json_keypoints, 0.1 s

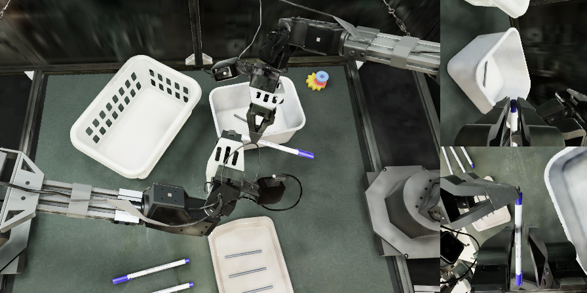R 140 -116 156, -51 26 -82, 78 -28 -57, 8. L 142 -71 155, 82 -30 -49, 46 -18 87, 7. Camera -154 -27 796, 40 -2 -92, -5 -100 1
{"right": {"points": [200.3, -147.2, 254.8, 128.8, -112.1, 164.0, 150.4, -120.0, 148.2]}, "left": {"points": [44.2, -35.2, 213.3, 148.5, -73.6, 166.2, 136.4, -69.0, 143.1]}}

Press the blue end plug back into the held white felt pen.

{"right": {"points": [200.0, -145.6, 255.2, 131.3, -110.2, 162.8, 146.7, -115.8, 151.4]}, "left": {"points": [37.8, -50.3, 212.7, 140.1, -89.3, 162.7, 131.1, -85.6, 145.2]}}
